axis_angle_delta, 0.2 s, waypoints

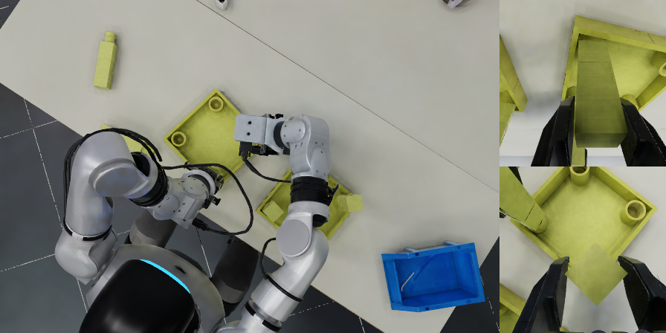R 318 36 114, -27 51 -82, 89 47 0, 42. L 213 58 104, 33 0 -94, -1 100 0, 31. Camera 228 -22 1043, 4 3 -100, 55 -83 0

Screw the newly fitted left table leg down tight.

right position: -0.2 0.0 -0.4; rotation: -0.66 0.75 0.06 0.8; gripper: 0.0
left position: -0.1 -0.1 -0.1; rotation: -0.02 0.01 -1.00 1.8; gripper: 0.0
